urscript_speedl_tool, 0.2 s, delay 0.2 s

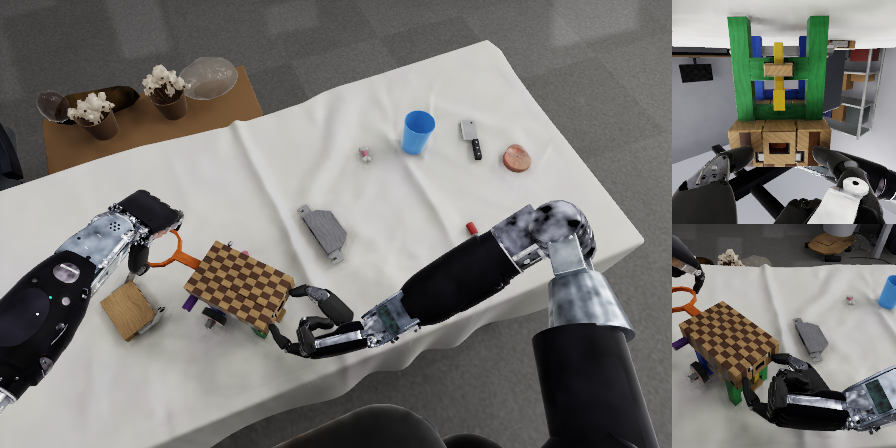R -73 657 179, -90 0 44, -44 0 -90, 52, tips 28 4 146, 17 77 143, 2 26 75, -14 30 76, -32 34 79. L -284 654 289, -17 98 7, 44 1 90, 69, tips -16 1 142, -7 92 137, 6 33 70, 22 35 69, 39 39 70. Camera 764, 1 89 45, 100 -1 0

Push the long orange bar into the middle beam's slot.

speedl(in_tool([0.000, 0.000, 0.000, 0.00, 0.00, 0.00]), a=5) # right
rq_move(106) # right
set_thumb([0.000, 0.000, 0.000]) # right
set_index([0.000, 0.000, 0.000]) # right
set_middle([0.000, 0.000, 0.000]) # right
set_ring([0.000, 0.000, 0.000]) # right
set_little([0.000, 0.000, 0.000]) # right
speedl(in_tool([-0.049, 0.001, -0.009, 0.00, 0.00, 0.00]), a=5) # left
rq_move(200) # left
set_thumb([0.000, 0.000, 0.000]) # left
set_index([0.000, 0.000, 0.000]) # left
set_middle([0.000, 0.000, 0.000]) # left
set_ring([0.000, 0.000, 0.000]) # left
set_little([0.000, 0.000, 0.000]) # left
